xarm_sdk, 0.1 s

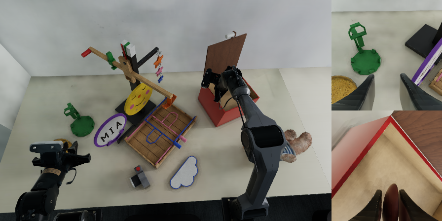R 513 -301 161, 45 -14 -88, 77 -43 47, 16. L 226 296 270, 83 1 -56, 0 -100 -1, 24. Camera -3 4 895, 48 -5 -88, -7 -100 2
right.set_servo_cartesian([513.0, -300.6, 160.8, 151.9, -4.9, 63.5])
right.set_gripper_position(137)
left.set_servo_cartesian([226.2, 296.1, 269.8, -179.1, -55.7, -0.6])
left.set_gripper_position(207)

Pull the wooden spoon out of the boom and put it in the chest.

right.set_servo_cartesian([512.9, -300.5, 160.7, 152.0, -5.0, 64.0])
right.set_gripper_position(291)
left.set_servo_cartesian([226.2, 296.1, 269.9, -179.0, -55.6, -0.7])
left.set_gripper_position(204)
